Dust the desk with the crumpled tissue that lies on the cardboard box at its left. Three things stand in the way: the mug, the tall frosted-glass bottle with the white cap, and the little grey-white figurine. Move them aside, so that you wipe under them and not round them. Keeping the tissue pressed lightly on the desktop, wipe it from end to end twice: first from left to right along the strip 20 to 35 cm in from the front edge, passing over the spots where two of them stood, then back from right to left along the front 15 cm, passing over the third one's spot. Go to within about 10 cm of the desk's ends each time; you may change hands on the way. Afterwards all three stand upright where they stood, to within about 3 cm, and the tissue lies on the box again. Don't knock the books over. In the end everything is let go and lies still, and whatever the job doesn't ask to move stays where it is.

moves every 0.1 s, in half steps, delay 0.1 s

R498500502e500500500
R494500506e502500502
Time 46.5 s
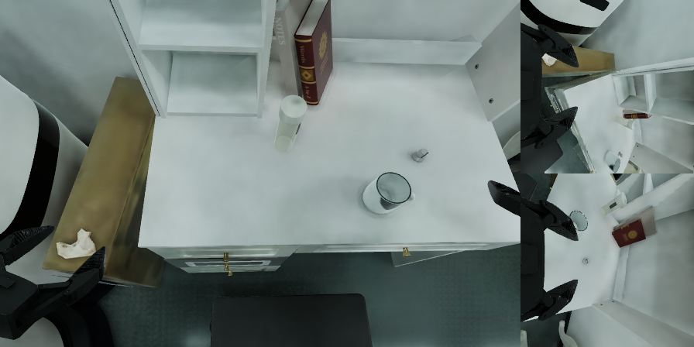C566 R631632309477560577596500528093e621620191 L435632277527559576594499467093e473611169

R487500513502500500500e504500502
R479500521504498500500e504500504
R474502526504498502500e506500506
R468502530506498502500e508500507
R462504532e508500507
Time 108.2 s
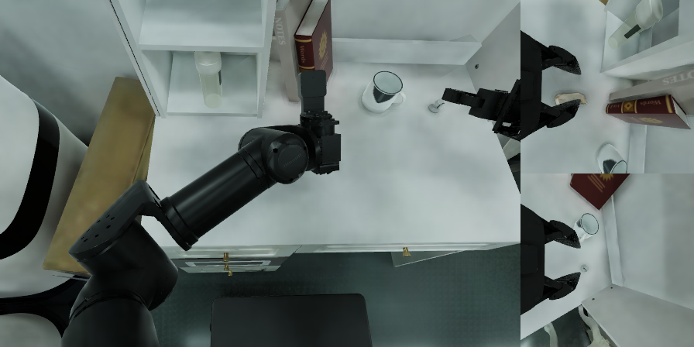C566 R631642366512568572599500484061e656596243 L526658349496577564600499507062e462601257

L427412480520514501500
L427412478520514501500
L425412481520512501500
L427412480520512501500
L427412480520514501500
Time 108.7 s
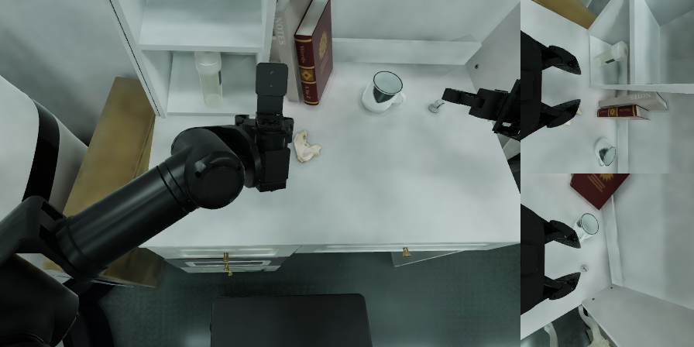C566 R631642366512568572599500484061e656596243 L508636343505564576600499495062e438591245

L439428484516510501500
L451446489512506501500
L480472493506504502500
L492488498
L502494500
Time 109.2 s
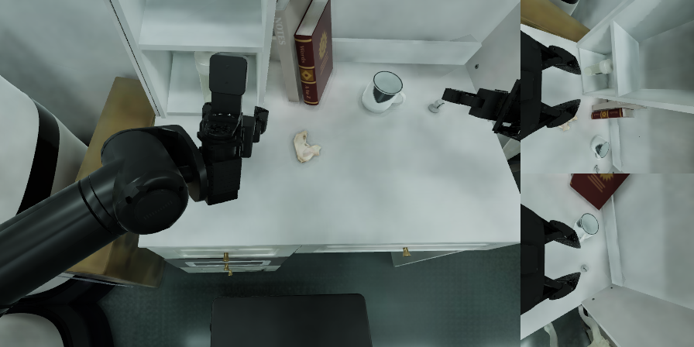C566 R631642366512568572599500484061e656596243 L498626341509558581599500489062e426580236

L502494500
L502494500
L500496502
hold
hold
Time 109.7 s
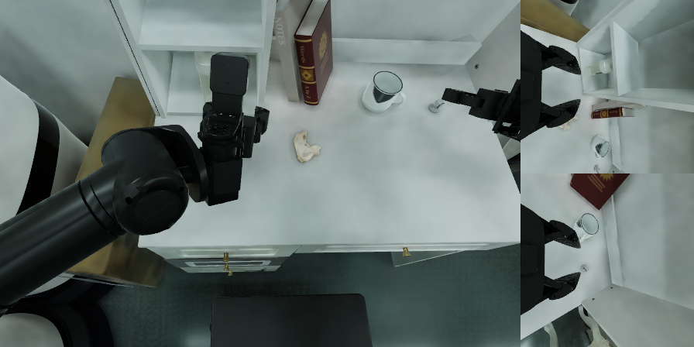C566 R631642366512568572599500484061e655597244 L499625341509558581599500489062e426580236

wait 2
R480514501498498502500e492504506
R426550503490494507500e467518524
R348592499483490513500e433534546
R279612490479484513500e402538562
R232610476477476511500e380532571
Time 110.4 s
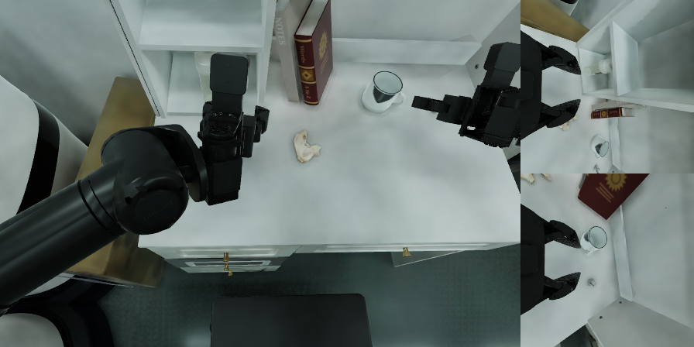C566 R605658365503576565599505490061e643601251 L499625341509558581599500489062e426580236

R215588463480470503500e366518574
R231560454486470495500e364502568
R269534450491470491500e375490558
R329516460497476488500e402484542
R402506476500486492500e439486524
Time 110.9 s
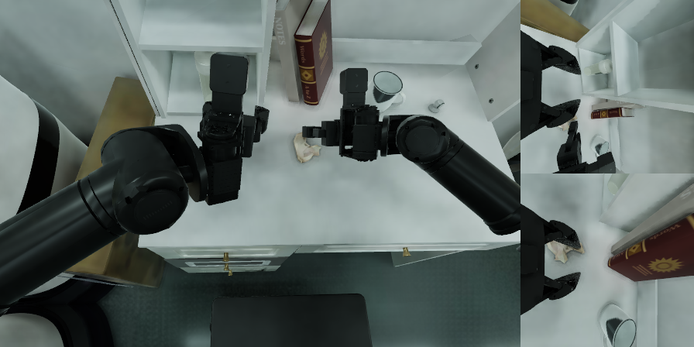C566 R543672354491583555599502513061e616603265 L499625341509558581599500489062e426580236

R463502490500494496500e477494509
hold
hold
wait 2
R498504500
R500508500
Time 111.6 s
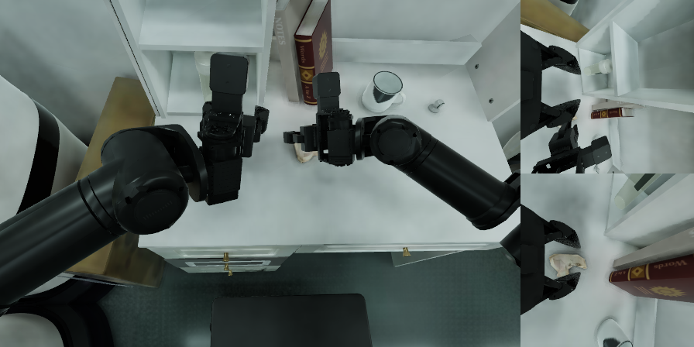C566 R538673353491583555599500516061e610602267 L499625341509558581599501489062e426580236

R500510500
R500508498
R500510496
R500510498e506494506
R500512498e506492508
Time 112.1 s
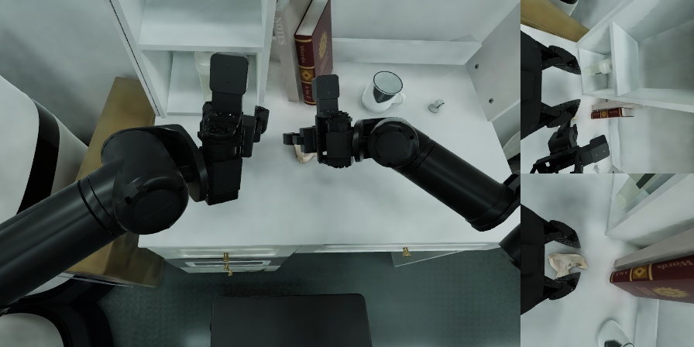C566 R538675352490583555599501516061e610602267 L499625341509558581599501489062e426580236

R504508500
R504508500
R502510500
R504512500
R502510498
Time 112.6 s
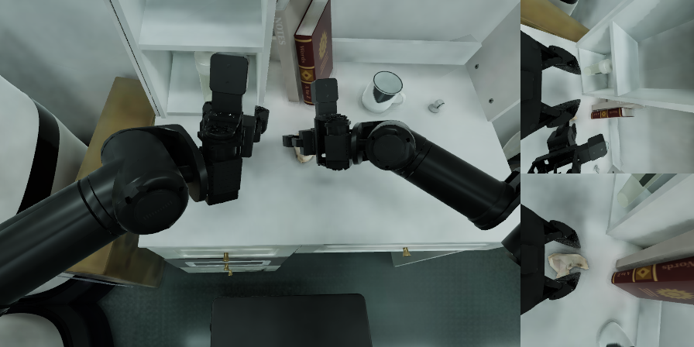C566 R539677353491583555599500516061e610601268 L499625341509558581599501489062e426580236

R500510498
R500512498
R500512496e504494506
R500508496e506492508
R504506502502500498500
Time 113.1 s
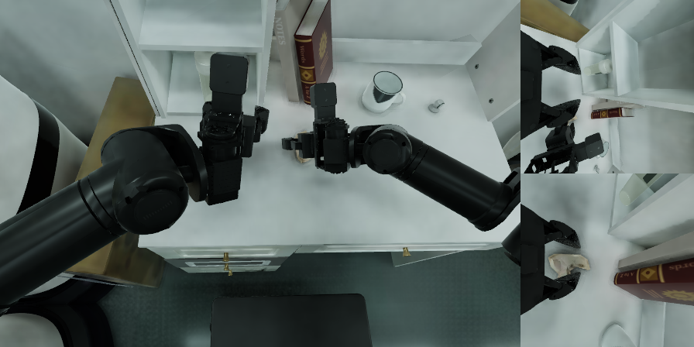C566 R538679352491583555599501516061e610601268 L499625341509558581599501489062e426580236

R504510502
R502508500
R498508498
R498508498
R500510498
